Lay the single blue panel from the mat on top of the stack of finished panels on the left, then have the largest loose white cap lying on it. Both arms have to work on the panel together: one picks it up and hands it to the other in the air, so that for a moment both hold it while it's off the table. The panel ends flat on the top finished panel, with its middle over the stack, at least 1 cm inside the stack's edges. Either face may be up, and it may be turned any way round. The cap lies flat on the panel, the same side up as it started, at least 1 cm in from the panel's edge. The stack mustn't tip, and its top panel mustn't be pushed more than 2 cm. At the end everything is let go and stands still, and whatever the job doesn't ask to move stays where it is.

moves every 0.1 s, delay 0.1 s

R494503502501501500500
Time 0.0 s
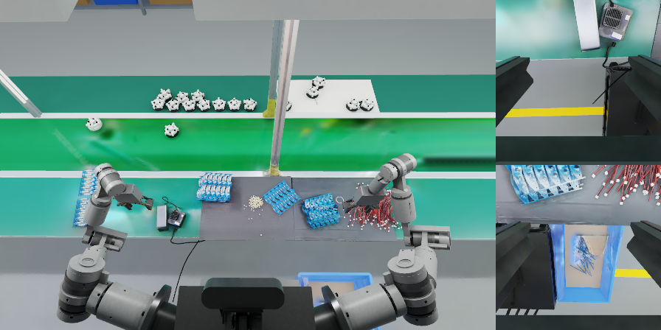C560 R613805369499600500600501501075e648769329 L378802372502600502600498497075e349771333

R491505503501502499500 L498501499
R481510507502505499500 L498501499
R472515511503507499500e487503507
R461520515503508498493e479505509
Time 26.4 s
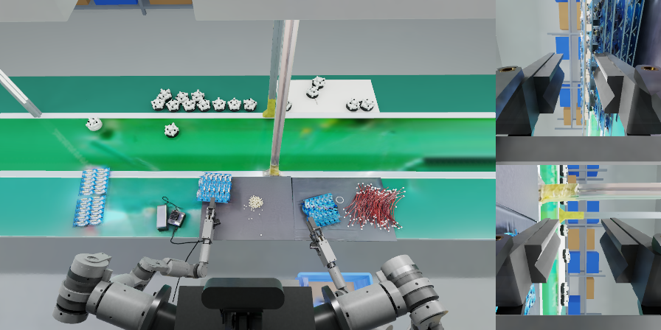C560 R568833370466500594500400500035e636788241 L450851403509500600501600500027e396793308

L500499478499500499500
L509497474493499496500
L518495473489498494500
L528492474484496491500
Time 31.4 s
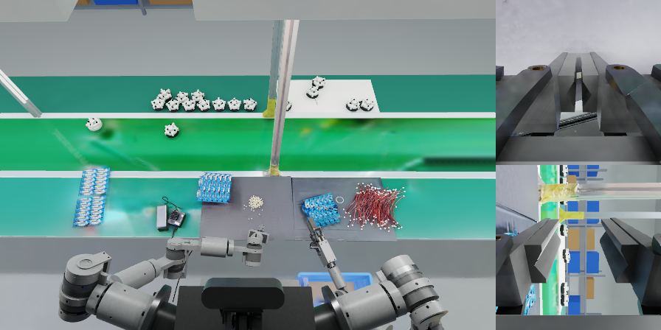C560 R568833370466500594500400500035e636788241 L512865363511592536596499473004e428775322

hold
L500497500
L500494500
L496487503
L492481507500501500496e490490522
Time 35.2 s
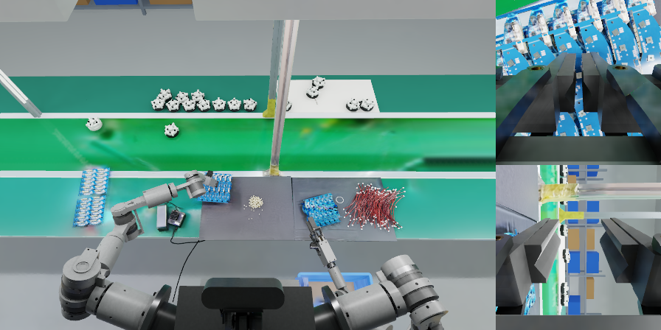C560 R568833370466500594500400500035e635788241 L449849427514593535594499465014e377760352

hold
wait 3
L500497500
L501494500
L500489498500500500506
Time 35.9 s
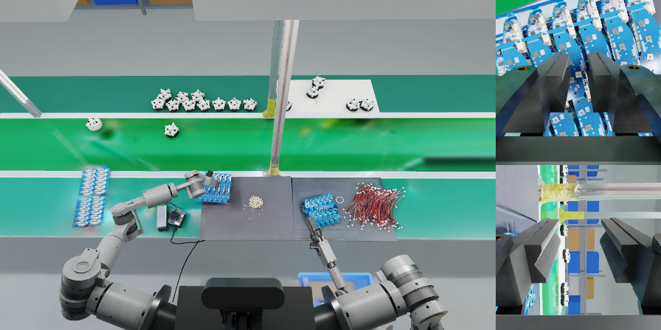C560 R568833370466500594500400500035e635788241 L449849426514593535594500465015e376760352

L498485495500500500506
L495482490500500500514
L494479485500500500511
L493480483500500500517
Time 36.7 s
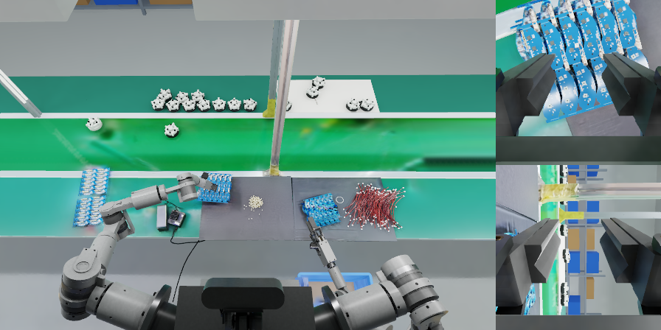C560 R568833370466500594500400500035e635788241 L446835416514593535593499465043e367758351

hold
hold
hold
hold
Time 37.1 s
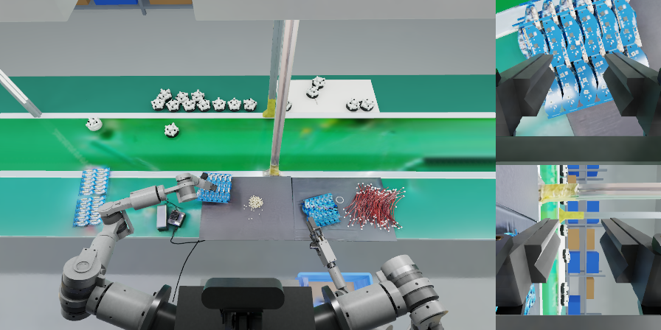C560 R568833370466500594500400500035e635788241 L445835416514593535593499464043e366758351

hold
hold
hold
hold
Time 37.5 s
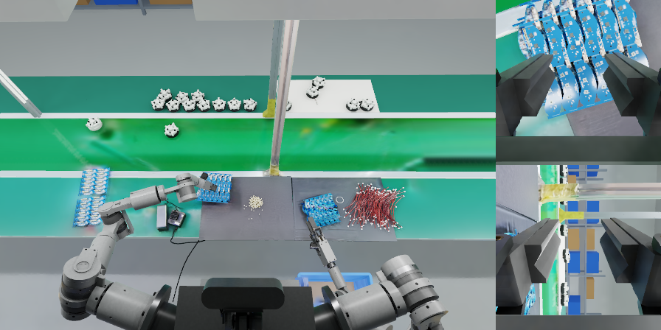C560 R568833370466500594500400500035e635788241 L445835416514593535593499464043e366758351

hold
hold
hold
hold
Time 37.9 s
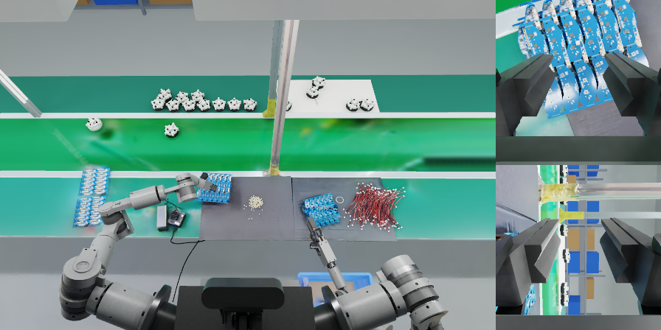C560 R568833370466500594500400500035e635788241 L445835416514593535593499464043e366758351

hold
hold
hold
hold
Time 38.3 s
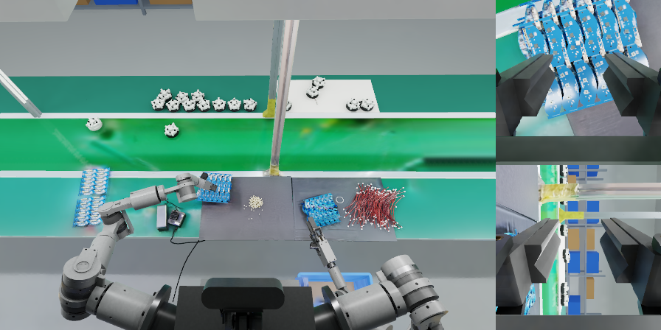C560 R568833370466500594500400500035e635788241 L445835416514593535593499464043e366758351

done
